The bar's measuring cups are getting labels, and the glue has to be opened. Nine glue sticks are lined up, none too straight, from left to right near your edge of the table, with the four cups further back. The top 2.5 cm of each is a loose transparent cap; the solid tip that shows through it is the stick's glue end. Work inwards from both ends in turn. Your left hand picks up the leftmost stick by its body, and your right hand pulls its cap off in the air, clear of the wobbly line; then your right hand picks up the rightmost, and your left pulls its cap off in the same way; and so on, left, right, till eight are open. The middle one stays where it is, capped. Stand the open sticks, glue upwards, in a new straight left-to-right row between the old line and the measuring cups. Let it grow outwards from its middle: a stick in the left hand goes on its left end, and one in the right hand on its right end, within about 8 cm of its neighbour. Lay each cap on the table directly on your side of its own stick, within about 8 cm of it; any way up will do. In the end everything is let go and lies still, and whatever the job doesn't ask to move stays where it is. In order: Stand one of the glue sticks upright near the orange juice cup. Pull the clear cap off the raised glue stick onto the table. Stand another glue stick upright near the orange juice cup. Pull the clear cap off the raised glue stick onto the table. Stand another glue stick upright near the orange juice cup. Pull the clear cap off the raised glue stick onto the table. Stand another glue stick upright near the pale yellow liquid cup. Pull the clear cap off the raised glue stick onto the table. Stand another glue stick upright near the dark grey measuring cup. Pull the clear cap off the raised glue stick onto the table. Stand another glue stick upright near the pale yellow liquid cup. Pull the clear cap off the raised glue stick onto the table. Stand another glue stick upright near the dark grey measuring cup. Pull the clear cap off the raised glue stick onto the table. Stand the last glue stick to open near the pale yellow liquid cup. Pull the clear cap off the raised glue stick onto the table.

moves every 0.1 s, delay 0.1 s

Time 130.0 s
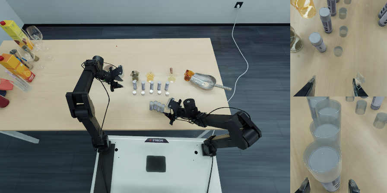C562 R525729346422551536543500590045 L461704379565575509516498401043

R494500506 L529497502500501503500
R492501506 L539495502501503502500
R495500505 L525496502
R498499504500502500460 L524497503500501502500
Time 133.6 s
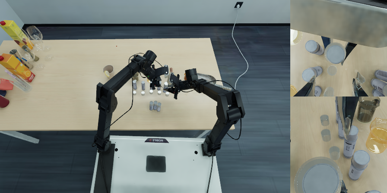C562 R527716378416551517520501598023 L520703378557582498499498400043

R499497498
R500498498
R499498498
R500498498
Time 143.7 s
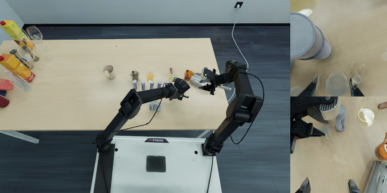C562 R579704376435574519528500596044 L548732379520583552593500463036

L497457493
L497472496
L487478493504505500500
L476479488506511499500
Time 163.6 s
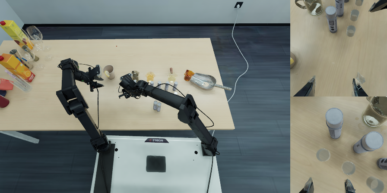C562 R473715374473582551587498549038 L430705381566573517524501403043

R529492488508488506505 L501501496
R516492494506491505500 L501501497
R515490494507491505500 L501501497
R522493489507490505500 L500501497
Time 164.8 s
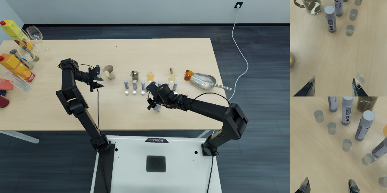C562 R503712360444567548565500576045 L430705380566574516524500403043

R531495484505488506500 L501501498
R517494492505492505500 L500500498
R517495491504491505500 L500500498
R524496488504489506500 L501500498
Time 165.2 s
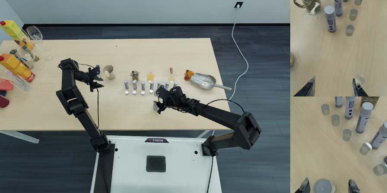C562 R513711355436563544557501582045 L430705380566574516524500403043

R531496485505487506500
R517496489504491504500
R515505489504491504500
R519515488503490505500
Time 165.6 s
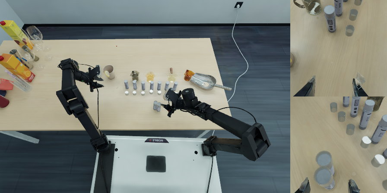C562 R523710350426556538546501589045 L430705380566574516524500403043

R521518488503489505500
R509507493503492504500
R500507498503495503500
R497512501503497502500
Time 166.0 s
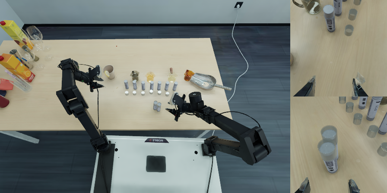C562 R529716346421553532539502592045 L430705380566574515524499403043

R497516500
R498512501
R497508501
R497507501
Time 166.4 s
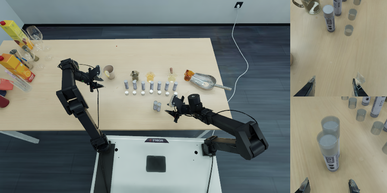C562 R529722346420552531537501593045 L430705380566574515524499403043

R497506502
R497506501
R497507501
R497506501
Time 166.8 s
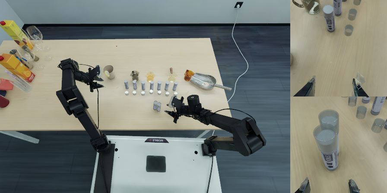C562 R528724346420551531537501593045 L430705380566574515524499403043

R498503501
hold
hold
hold
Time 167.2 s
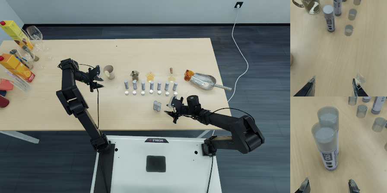C562 R528725347420551531537500593045 L430705380566574515524499403043

hold
hold
hold
hold
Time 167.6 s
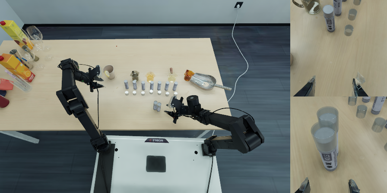C562 R528726347420551531537500593045 L430705380566574515524499403043

R490503503 L515500500500502501500
R481506506 L529499500499503501500
R486503507 L525498502
R489500509 L524498502500501501500
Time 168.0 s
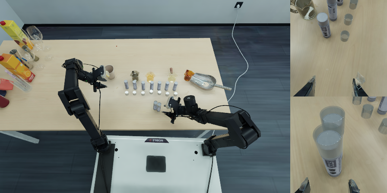C562 R524728347419551529535501594045 L437704379566574512521498402043

R488501508 L529499502500501501500
R486503508 L539498502501503502500
R491501507 L526499503
R493500506 L524499503500501501500
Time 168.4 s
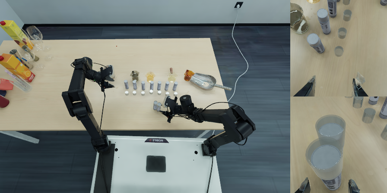C562 R520729349419551530535501594045 L449704379565576510517498402043

R493500506 L529499503500502502500
R493501506 L539498502500504502500
R495500505 L527498502
R498499504500501500460 L525499503501501501500
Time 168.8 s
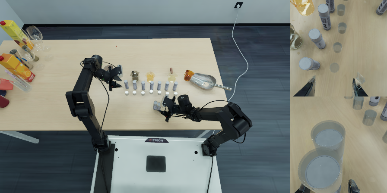C562 R517730350419551530535501594045 L460703378564577507513497401043

R499498503500501500460 L530499503501501501500
R500499503500501500469 L539498503501503501500
R501500502500501500478 L527498503
R501499502500501500478 L526498504501501502500
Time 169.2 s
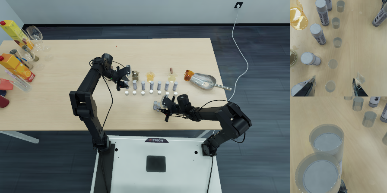C562 R517730350419551530535500594023 L472703378563578504510497401043

R500499502500501500478 L531498505501502502500
L540498505501503501500
R501499502 L527500505
R504492502 L526500505501501501500
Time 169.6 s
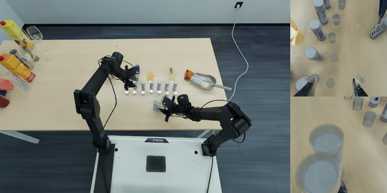C562 R517730350419551530535500594023 L482702378561579502507498400043

R508484502 L531499505501502502500
R509479502 L540498504501504502500
R506485502 L528499504
R508484508500498500490 L527500504501501501500
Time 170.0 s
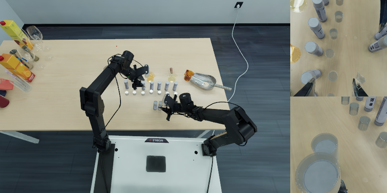C562 R519725350419550531536501593023 L494701378560580500503498400043

R511479516500497500490 L532500505501501501500
R513472521500496500490 L541499504501503501500
R508482511500497500490 L527500504
R506493516499495499490 L521502504
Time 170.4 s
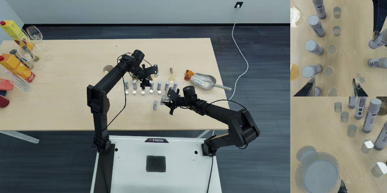C562 R523717357419550530535501594023 L507701378558581498499498400043

R505497526499494499490 L522502504501500501500
R506496533500494500490 L527503503
R503497519500494501490 L520502502
R502498514500494501490 L513502505501500500500
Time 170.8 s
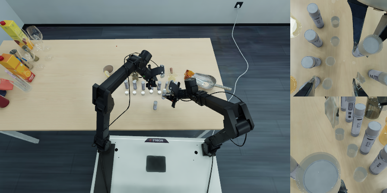C562 R525716366418551526530501595023 L514702377557582497498498400043

R502498514500495500490 L511502506
R502497515500495500490 L511503504
R502498512500496500490 L510502502
R502498508500496501490 L508501504
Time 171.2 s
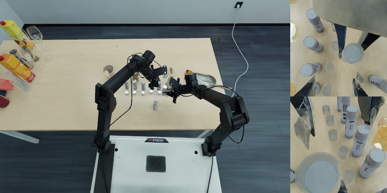C562 R525715372417551521525501597023 L518702378557582497498497400043

R501498506499497501490 L506501504
R501497506499497501490 L504501504
R501497506500497501490 L503500504
R502498506 L503500504
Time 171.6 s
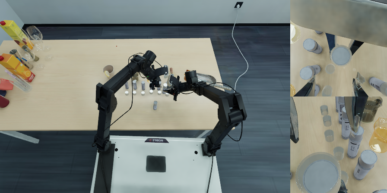C562 R526715376416551518522501598023 L519703378557582497498497400043

R501498506499497501490 L503501504
R500498503 L503501504
R500497499 L503501504
R500497498 L503501504
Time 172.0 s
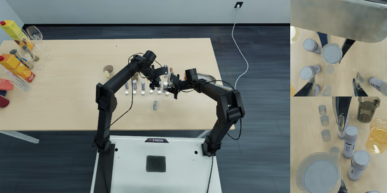C562 R527716378415551517520501598023 L519703378557582497498497400043

R500497499 L503500504
R500497499 L502500503
R500497499 L502499502
R500497499 L502500501
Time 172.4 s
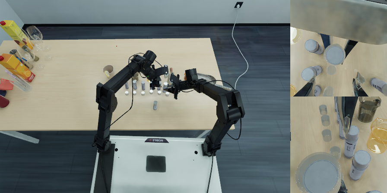C562 R527716378415551516520501598023 L519703378557582497499498400043

R500497499
R500498499
hold
hold
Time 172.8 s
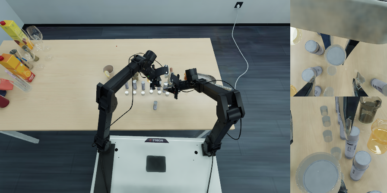C562 R527715378415550516519502598023 L520703378557582498498498400043

hold
L507502500
L514504500
L519504500
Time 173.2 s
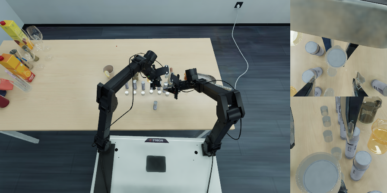C562 R527715378415550515519502598023 L520703378557582498499498400043

L519502501
L514501501
L510501501
L505500501500500500460
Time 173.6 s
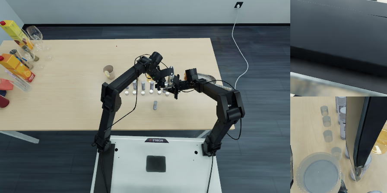C562 R527715378415550515519502598023 L527705378557582497498498400043

L502499502501500500460
L500499501500500500470
L500499501500500500476
L500499501500500500476
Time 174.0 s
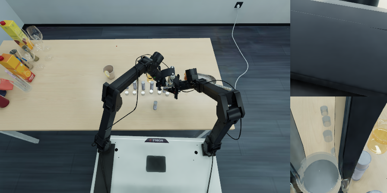C562 R527715378415550515519502598023 L528705378557582497498498400025

L500499501501500500476
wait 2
L500491501
L499483501
L499479501
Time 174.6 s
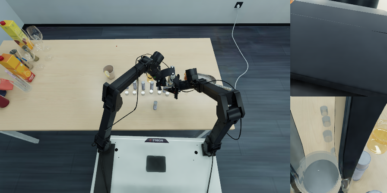C562 R527715378415550516519502598023 L529705378556582497498498400025

L499480500
L499490499
L498497498
L499501498
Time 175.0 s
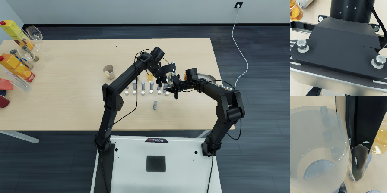C562 R527715378415550516519502598023 L529697379557582499498500400025

hold
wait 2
R513500501500502499490 L489501500499497500490
R525501502500503500490 L479502500499493500490
R536502502500504500490 L480501502500490499490
